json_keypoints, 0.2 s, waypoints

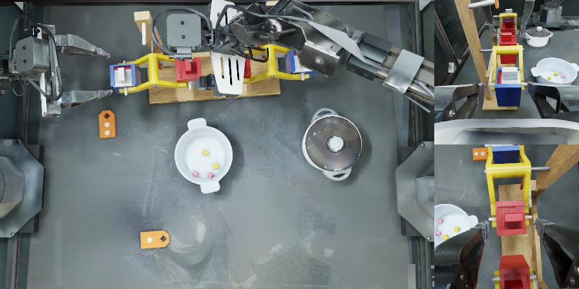R 218 40 177, -3 59 -81, 100 7 1, 58. L 205 204 169, 10 -89 -44, -99 -10 -4, 59. Camera -2 -9 857, 12 1 -99, 1 -100 -1
{"right": {"points": [221.5, -30.6, 273.2, 178.9, 37.8, 176.1, 256.6, 43.0, 176.9]}, "left": {"points": [192.3, 311.3, 221.9, 165.6, 200.3, 167.9, 243.7, 207.9, 170.8]}}

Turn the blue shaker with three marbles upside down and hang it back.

{"right": {"points": [221.9, -25.4, 264.5, 177.8, 42.4, 167.4, 256.8, 48.0, 167.7]}, "left": {"points": [191.5, 303.1, 211.9, 162.1, 192.8, 158.0, 240.8, 199.8, 158.6]}}
